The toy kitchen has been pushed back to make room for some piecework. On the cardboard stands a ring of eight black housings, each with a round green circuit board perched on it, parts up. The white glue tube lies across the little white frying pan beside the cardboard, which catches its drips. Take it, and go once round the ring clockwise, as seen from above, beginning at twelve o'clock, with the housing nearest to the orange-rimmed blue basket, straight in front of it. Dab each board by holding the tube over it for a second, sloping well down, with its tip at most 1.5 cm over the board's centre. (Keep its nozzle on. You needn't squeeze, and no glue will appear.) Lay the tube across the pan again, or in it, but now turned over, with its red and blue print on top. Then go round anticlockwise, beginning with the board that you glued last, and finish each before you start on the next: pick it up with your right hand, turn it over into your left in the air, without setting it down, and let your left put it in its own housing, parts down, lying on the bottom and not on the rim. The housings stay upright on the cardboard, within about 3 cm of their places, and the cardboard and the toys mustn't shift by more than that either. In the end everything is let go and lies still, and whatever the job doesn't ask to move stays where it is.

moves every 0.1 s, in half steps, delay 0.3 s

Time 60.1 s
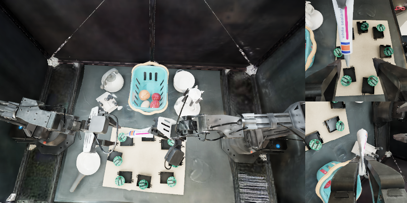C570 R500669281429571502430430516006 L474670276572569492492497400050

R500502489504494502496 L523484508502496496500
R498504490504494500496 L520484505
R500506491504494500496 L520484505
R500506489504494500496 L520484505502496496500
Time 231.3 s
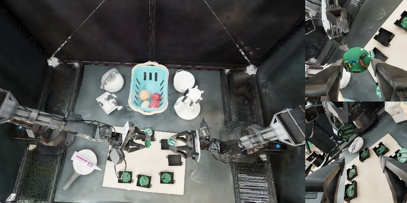C570 R522697275401507511513565575055 L500693274589545487457569443043

R564546498492484455500 L538532489493500545490
R565546501498486455500 L541536486493500545490
R566546503503488453500 L547540484496500544490
R567546506507488450500 L551544483496500544490
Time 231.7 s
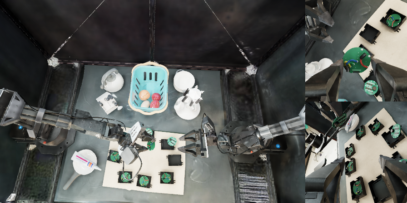C570 R531700274404528497518569570055 L503696272574566483440551439043

R567542508509490451500 L557546480496500542490
R559532509510490454500 L558548478496502542490
R539520506508492468500 L543530486499502528490
R533518508507494470500 L542530484499502526490
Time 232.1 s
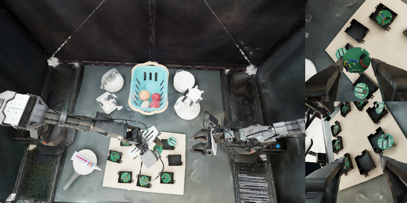C570 R543707275415552491530561573055 L510705268552583481428531437043

R535518509508494468500 L552534482500500529490
R531516509507496470500 L545530483500502524490
R530514511509496471500 L541526486502504521490
R527510512510496474500 L540522485501504518490
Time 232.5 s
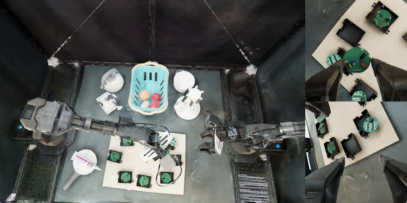C570 R552710276427568490537551578055 L517713265534592480423514437043

R526510511510498474500 L536518483502504516490
R520510509507500479500 L528508486500504509490
R516508507506498481500 L522504486501504507490
R515506505506496481500 L520500485499504506490
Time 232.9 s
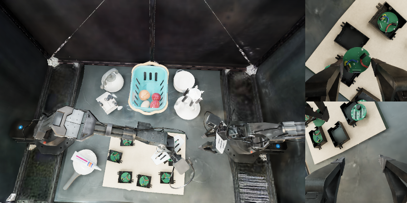C570 R558712278439579492541540582055 L524721263519596481422503438043

R515506507506496481500 L518498484500506504490
R513508506506498481500 L515496487500506504490
R512508503506498483500 L513494486
R508506501503498488500 L509492489
